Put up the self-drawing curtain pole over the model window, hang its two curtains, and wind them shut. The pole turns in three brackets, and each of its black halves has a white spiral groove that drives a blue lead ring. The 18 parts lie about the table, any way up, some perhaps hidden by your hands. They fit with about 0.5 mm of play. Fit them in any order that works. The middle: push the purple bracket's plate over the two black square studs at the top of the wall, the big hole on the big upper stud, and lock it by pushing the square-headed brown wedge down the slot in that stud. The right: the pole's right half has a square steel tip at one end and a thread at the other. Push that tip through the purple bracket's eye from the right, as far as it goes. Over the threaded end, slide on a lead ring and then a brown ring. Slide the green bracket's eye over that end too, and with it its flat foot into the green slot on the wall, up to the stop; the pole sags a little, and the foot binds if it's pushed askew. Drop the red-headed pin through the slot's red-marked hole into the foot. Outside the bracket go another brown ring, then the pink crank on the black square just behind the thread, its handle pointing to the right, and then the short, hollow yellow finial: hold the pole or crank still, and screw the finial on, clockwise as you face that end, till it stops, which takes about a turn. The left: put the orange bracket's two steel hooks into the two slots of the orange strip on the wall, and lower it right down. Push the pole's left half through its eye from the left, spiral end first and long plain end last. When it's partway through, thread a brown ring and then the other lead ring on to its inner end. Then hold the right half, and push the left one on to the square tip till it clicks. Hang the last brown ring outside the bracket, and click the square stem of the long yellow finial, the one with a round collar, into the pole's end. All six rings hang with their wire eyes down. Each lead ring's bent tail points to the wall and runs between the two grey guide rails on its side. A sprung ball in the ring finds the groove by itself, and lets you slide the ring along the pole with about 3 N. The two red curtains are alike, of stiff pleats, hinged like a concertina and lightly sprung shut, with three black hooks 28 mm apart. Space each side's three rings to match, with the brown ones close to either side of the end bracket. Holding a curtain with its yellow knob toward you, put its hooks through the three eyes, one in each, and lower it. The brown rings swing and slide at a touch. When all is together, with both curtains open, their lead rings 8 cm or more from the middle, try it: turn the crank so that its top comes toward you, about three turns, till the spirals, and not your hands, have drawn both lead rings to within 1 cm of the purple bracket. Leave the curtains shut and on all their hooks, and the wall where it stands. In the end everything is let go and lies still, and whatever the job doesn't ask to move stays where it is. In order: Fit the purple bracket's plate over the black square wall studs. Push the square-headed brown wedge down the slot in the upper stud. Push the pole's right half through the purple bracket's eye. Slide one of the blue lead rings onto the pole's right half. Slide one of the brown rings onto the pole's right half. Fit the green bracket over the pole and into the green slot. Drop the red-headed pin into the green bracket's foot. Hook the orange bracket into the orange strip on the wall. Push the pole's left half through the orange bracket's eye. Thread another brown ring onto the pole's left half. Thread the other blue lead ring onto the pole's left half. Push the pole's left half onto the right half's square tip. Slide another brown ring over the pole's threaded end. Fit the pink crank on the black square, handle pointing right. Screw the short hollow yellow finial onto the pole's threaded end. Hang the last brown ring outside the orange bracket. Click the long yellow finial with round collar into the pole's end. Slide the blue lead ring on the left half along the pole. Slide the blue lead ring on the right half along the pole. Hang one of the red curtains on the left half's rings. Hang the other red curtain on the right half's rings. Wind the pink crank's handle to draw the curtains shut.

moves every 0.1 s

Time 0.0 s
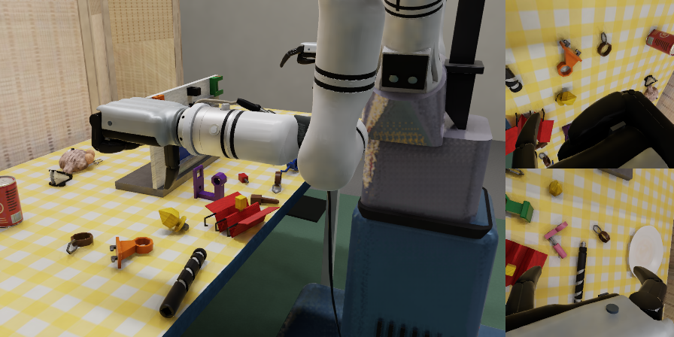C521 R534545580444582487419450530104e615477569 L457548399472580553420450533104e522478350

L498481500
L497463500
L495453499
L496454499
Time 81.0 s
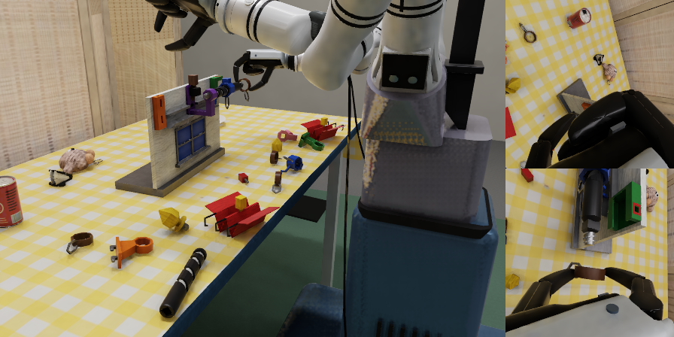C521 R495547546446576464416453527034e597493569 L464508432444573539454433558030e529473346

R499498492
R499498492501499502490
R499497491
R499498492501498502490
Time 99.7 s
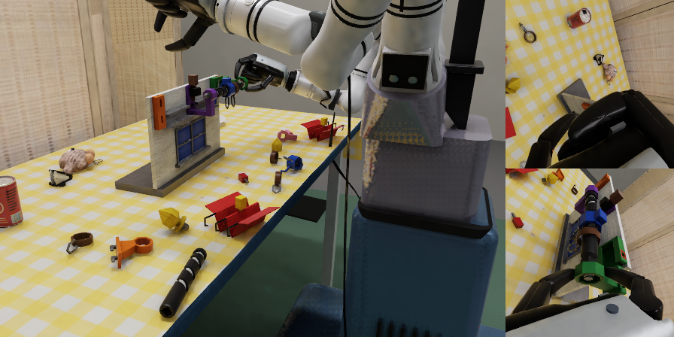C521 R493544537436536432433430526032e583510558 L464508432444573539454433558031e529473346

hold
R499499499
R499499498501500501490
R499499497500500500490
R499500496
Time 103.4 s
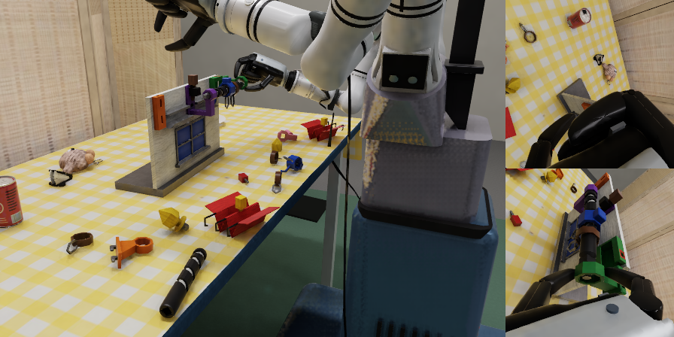C521 R493544537436536432434430525032e583510558 L464508432444573539454433558031e529473346

R499500498497499497490
R498501497498499496490
R499500497499500497490
R499501497499500499490
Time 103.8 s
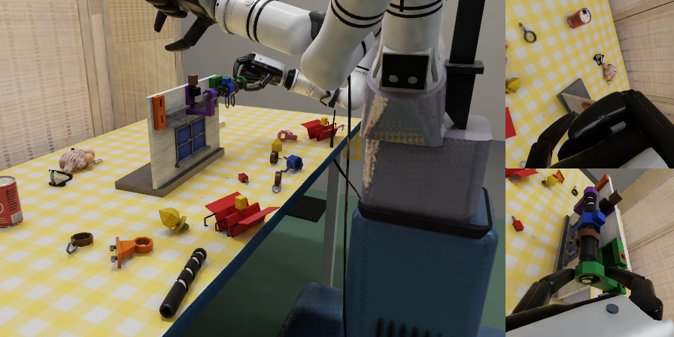C521 R493544536437537431431433527032e583508559 L464508432444573539454433558031e529473346

R499501498500500501490
R499501497501500503490
R499500496501500503490
R499499496
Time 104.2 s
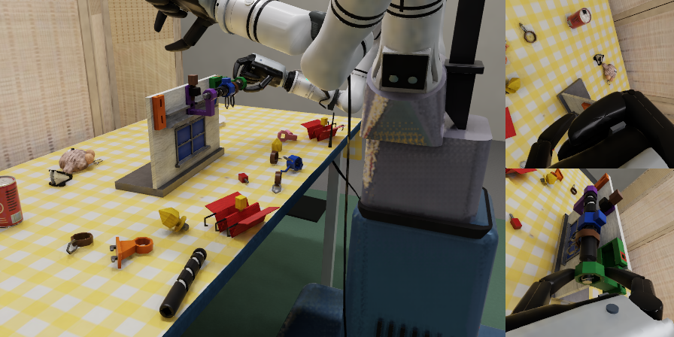C521 R492544536436536432433431526032e582509558 L464508432444573539454433558031e529473346

R499499496
R499499495499499499490
R499499495
R499500495
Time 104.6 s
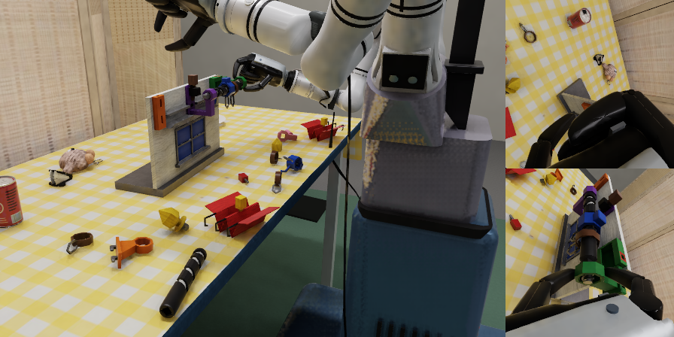C521 R492544536436536432432431527032e582509558 L464508432444573539454433558031e529473346

R499500495
R499500495
R499500495
R499500495
R499500495
R499500496
R499500496
R499500495
R499500495
R499500496
R499500496
R499500495
R500500497
R500500499
R501500501
R502500502
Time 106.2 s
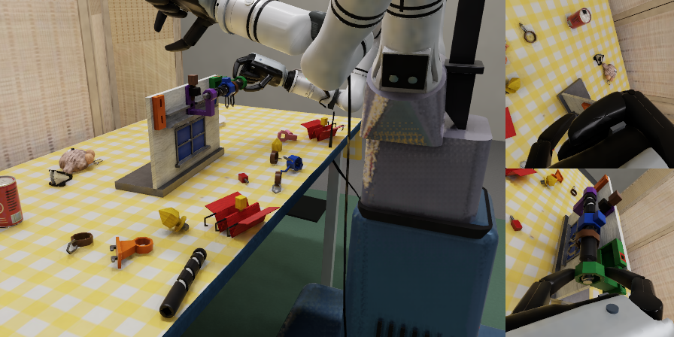C521 R492544536437536431432431526032e582509558 L464508432444573539454433558031e529473346

R502500504
R502500505
R502501503
R501501501
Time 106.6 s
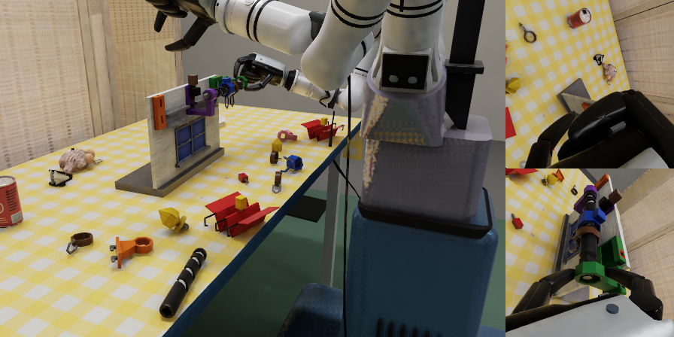C521 R493544537437536431432431526032e583509558 L464508432444573539454433558031e529473346

hold
hold
hold
R500500498501500505490
R500500496503500510490
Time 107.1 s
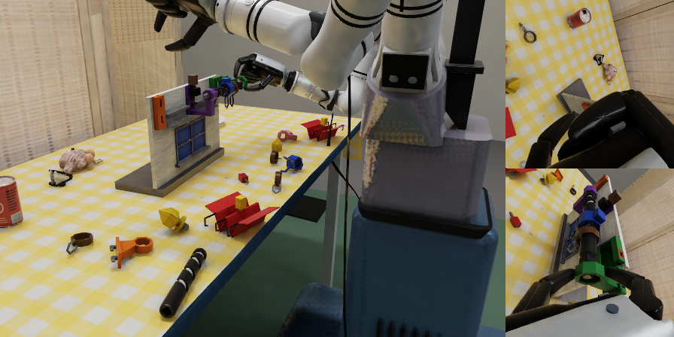C521 R493544537435534432435428525032e582511557 L464508432444573539454433558031e529473346

R499500495502500506490
R498499496500500500490
R498499495500500500490
R498499495500499502490
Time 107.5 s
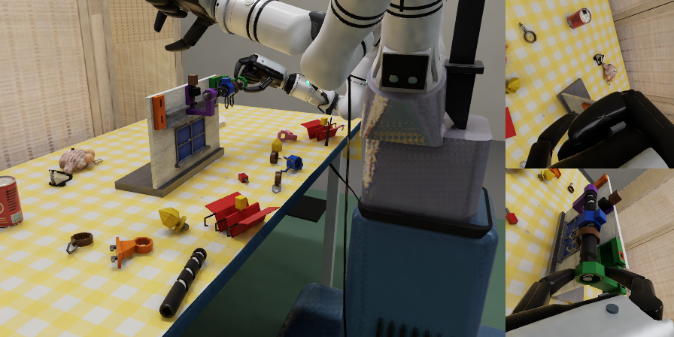C521 R493544537434533433438426525032e582514554 L464508432444573539454433558031e529473346

R498499495501499503490
R498499494501499503490
R498498493
R498498493499499500490
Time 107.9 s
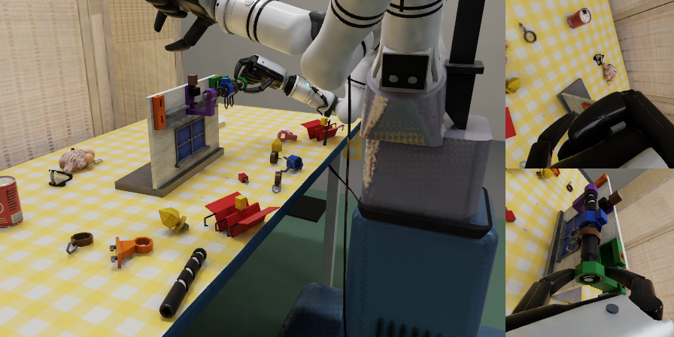C521 R493544537432533434440424524032e581516552 L464508432444573539454433558031e529473346

R498498493
R498498493499498499490
R498499494
R498499494
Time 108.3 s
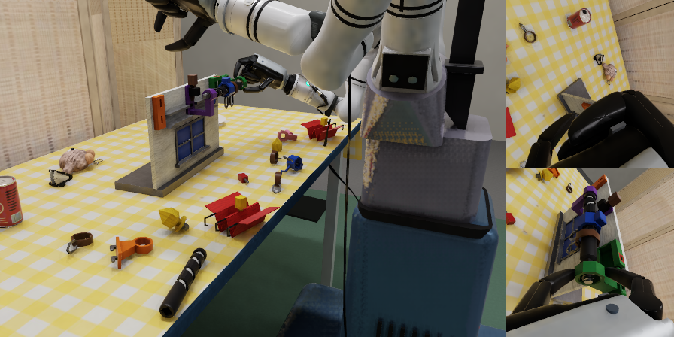C521 R492544536433533434439425525032e581515553 L464508432444573539454433558031e529473346

R498499494
R498500495
R499500495
R499500495
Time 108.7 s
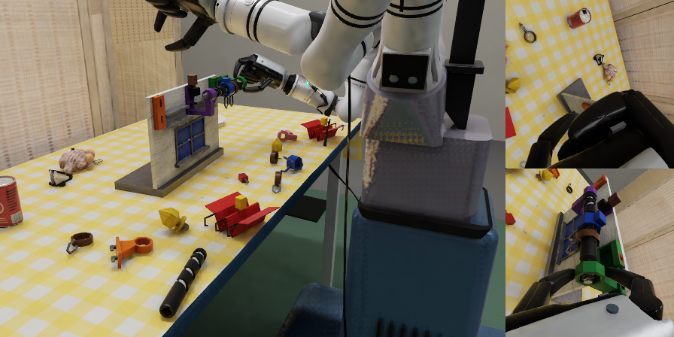C521 R492544536433533433439425525032e581515553 L464508432444573539454433558031e529473346

R499500495
R499500495
R499500495
R499500495
R499500495
R499500495
R499500495
R499500497
R500500498
R501500500
R501500502
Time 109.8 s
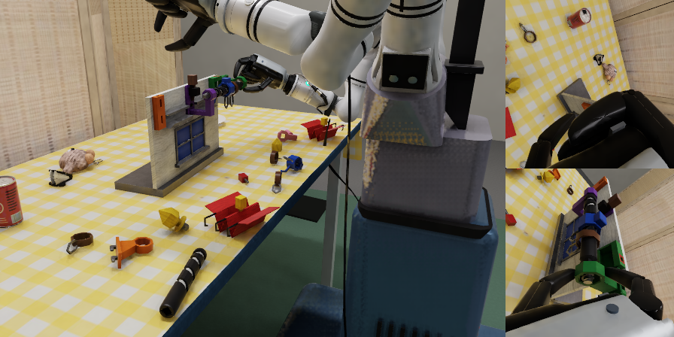C521 R492544536434532432438425524032e581515553 L464508432444573539454433558031e529473346

R502500504
R502500505
R501500503
hold
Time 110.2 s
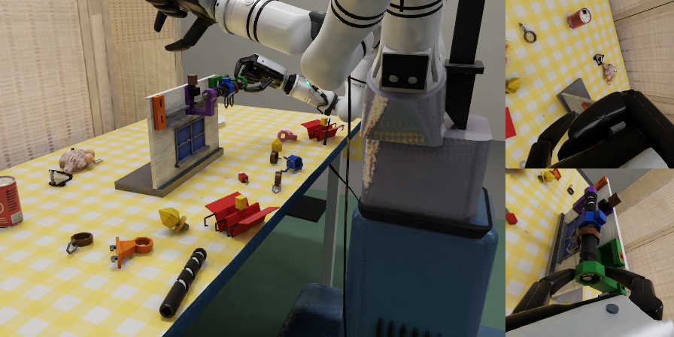C521 R493544537434532432438425524032e581514554 L464508432444573539454433558031e529473346

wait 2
R499500500497499493490
R497500499494498486490
R497499499495499489490
R498500497498500494490
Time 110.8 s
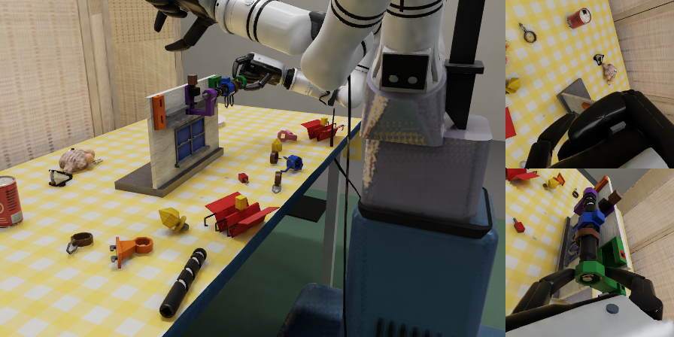C521 R492544537439537430429435527032e582506560 L464508432444573539454433558031e529473346

R499501496499500499490
R499501497500499502490
R498501497501499502490
R498500496501500502490
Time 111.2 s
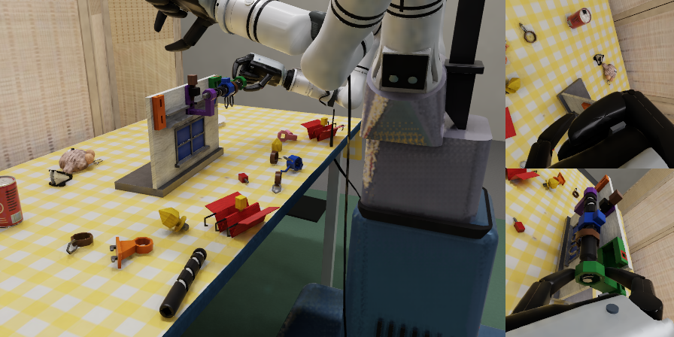C521 R492544537439537430430434527032e582507560 L464508432444573539454433558031e529473346

R498500495
R498499495
R498499494499499499490
R498499494
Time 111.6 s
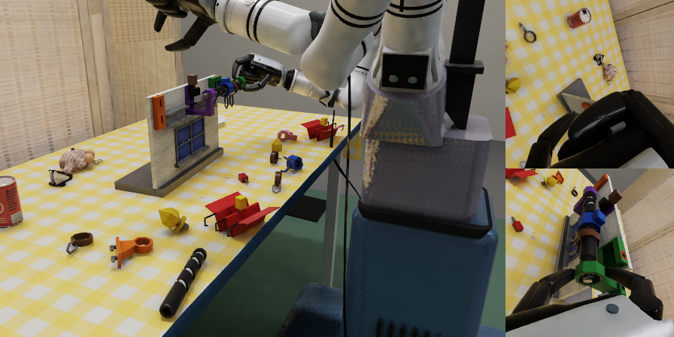C521 R492544537438537431430434528032e582507559 L464508432444573539454433558031e529473346

R498499494
R498500494
R498500494
R498500494
R498500494
R498500494
R498500494
R498500494
R498500494
R498500494
R498500494
R498500494
R498500494
R498500496
R499500498
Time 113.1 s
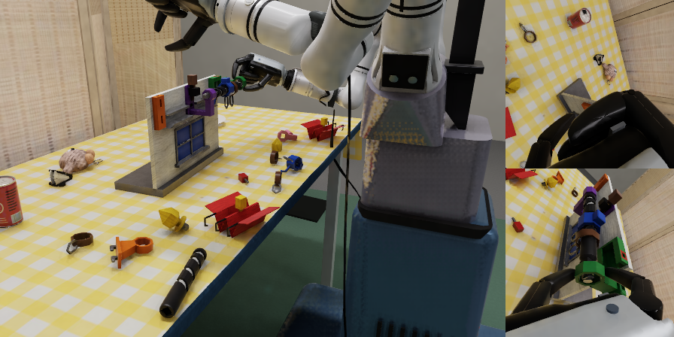C521 R492544537438537430430434528032e582507560 L464508432444573539454433558031e529473346

R500500499
R501500501
R501500503
R501500505
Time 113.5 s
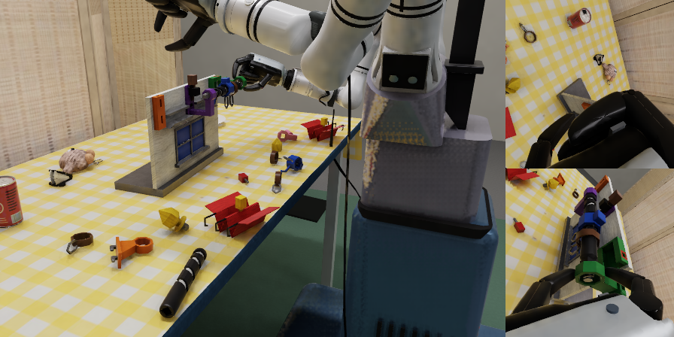C521 R492544537439536430430434527032e582507559 L464508432444573539454433558031e529473346

R501500503
hold
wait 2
R500500499502500505490
R499500499504500511490
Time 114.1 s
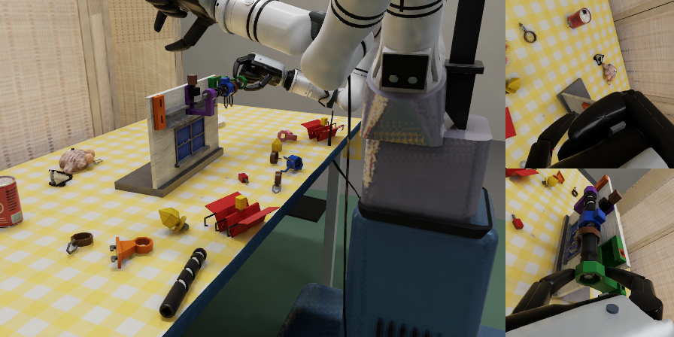C521 R492544538437535430433430526032e582509558 L464508432444573539454433558031e529473346

R499500496504500511490
R499500496504500509490
R498500497502500504490
R498500496500500500490
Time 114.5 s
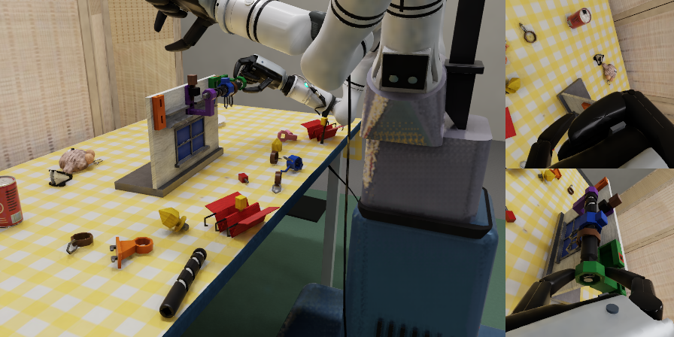C521 R492544537434532432440423522032e580517550 L464508432444573539454433558031e529473346

R498499497499500500490
R498500497500500502490
R498500496501499503490
R498499496501499503490
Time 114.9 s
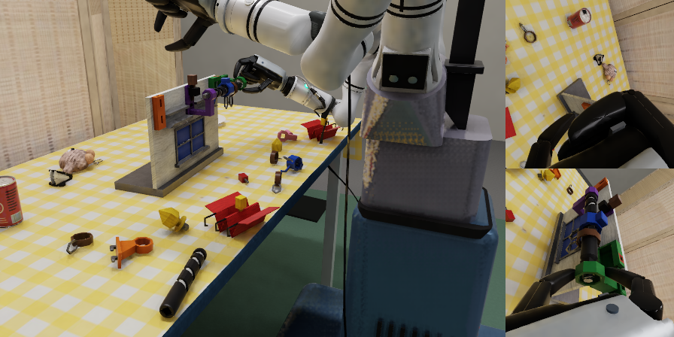C521 R492544537434531432441422522032e580518549 L464508432444573539454433558031e529473346

R497499495
R497498494499500500490
R497498494
R498498494498498499490
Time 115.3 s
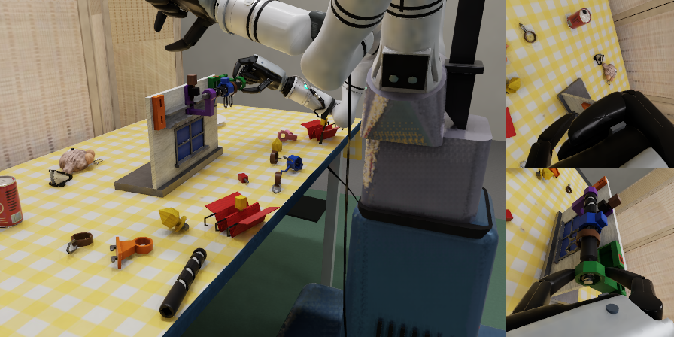C521 R492544536433531433442422523032e579518548 L464508432444573539454433558031e529473346

R498499494
R498499495
R498499495
R498499495
R498499495
R498499495
R498500495
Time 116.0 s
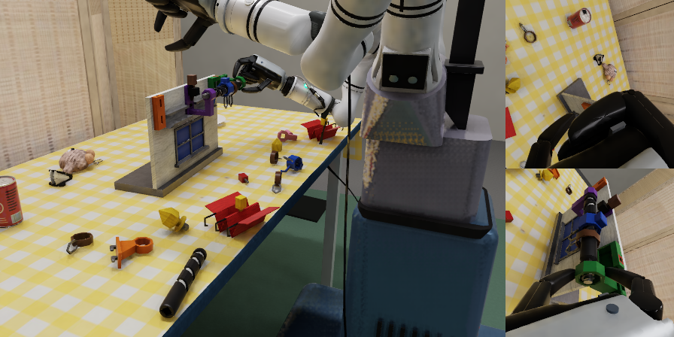C521 R492544536433531432441422523032e579518549 L464508432444573539454433558031e529473346

R498500495
R499499494
R499499494
R499500495
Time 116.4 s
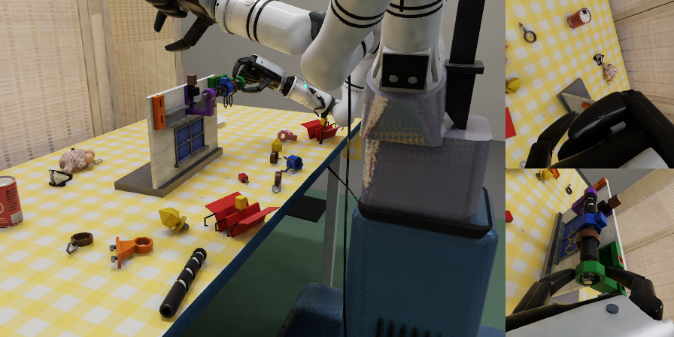C521 R492544536433531432441422523032e579518549 L464508432444573539454433558031e529473346

R499500495
R499500495
R499500495
R499500497
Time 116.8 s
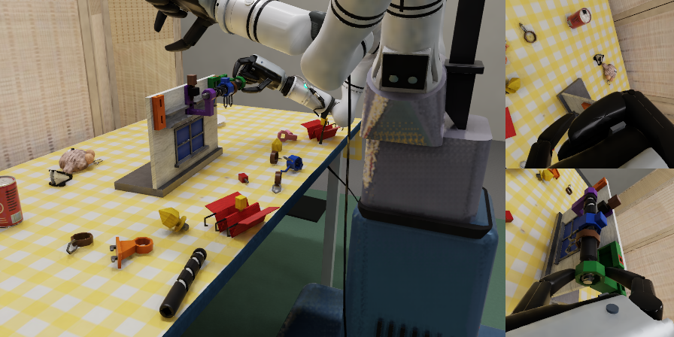C521 R492544536433531432441422522032e579518549 L464508432444573539454433558031e529473346

R500500499
R501500500
R501500502
R501500503
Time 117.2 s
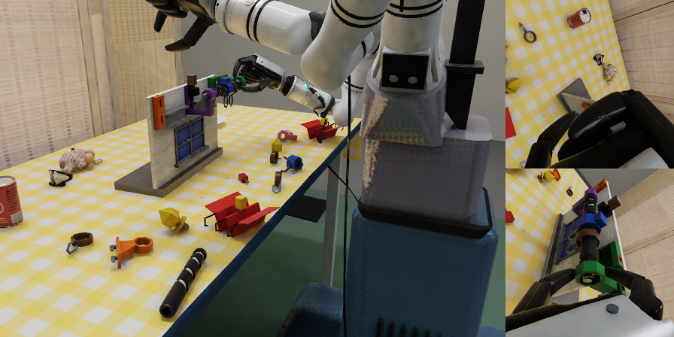C521 R492544537434530431441422522032e579518549 L464508432444573539454433558031e529473346

R502501504
R501501502
hold
hold
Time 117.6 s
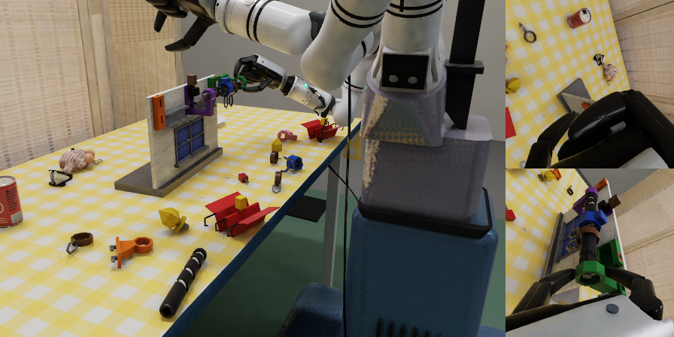C521 R492544538434531431441422522032e579519548 L464508432444573539454433558031e529473346

hold
R500500500496497499490
R500500502492494499490
R498502502491493499490
R498503502492493499490
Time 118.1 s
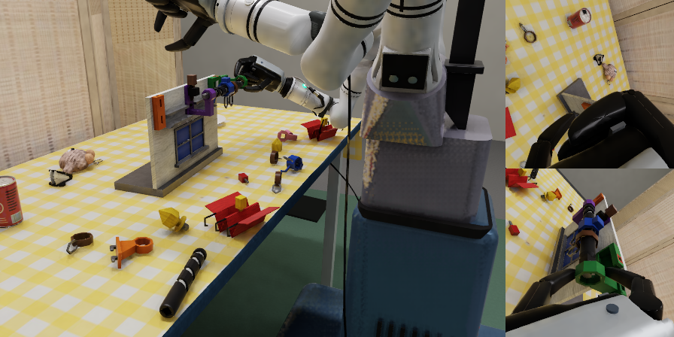C521 R493544538442522421437427526032e578522543 L464508432444573539454433558031e529473346

R498502501497497500490
R498502501
hold
hold
